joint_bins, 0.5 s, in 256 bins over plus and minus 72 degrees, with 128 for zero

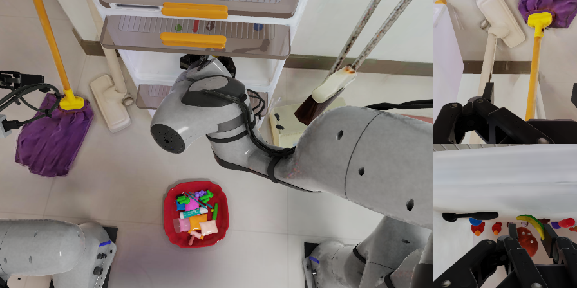R joints 69 0 -14 -124 -79 124 113, 496 13 351, 88 -18 -44, 19 98 -2, 35. L joints 3 -64 7 -160 4 126 5, 350 440 404, 50 1 -86, -1 100 1, 89. Camera 30 -22 969, 33 2 -94, 7 -100 0

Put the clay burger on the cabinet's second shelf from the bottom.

128 128 128 128 128 127 128 133 128 128 128 128 128 128 128 255
